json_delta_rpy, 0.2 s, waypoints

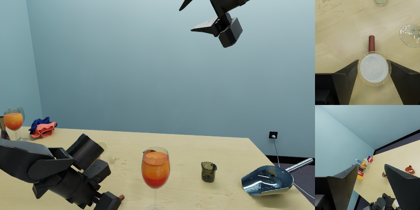R 276 -90 535, 71 67 -20, 31 -56 -77, 50. L 222 137 36, 51 -29 -81, -50 -87 0, 51. Camera -176 -57 413, 97 10 -20, 10 -100 0

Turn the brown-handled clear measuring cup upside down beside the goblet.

{"right": {"position": {"x": -0.2, "y": -0.2, "z": 0.0}}, "left": {"position": {"x": -0.3, "y": 0.1, "z": -5.1}, "rotation": {"roll": 0.0, "pitch": 0.1, "yaw": 0.1}, "grip": 0.52}}
